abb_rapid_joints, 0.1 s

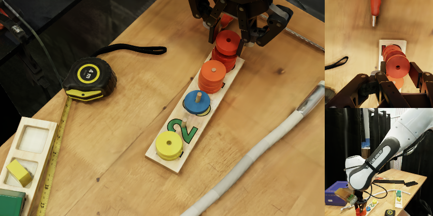R joints 27 22 2 -115 -3 137 107, 528 296 79, 0 0 -100, 97 24 0, 36. Camera 708 -32 568, -32 34 -89, 73 69 0
MoveAbsJ [27.3,22.2,2.1,-114.9,-2.7,136.9,107.0], vmax, fine, tool0;
g_MoveTo 36.0;

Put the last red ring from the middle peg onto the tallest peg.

MoveAbsJ [27.3,22.8,2.2,-114.8,-2.6,137.3,106.9], vmax, fine, tool0;
g_MoveTo 0.0;
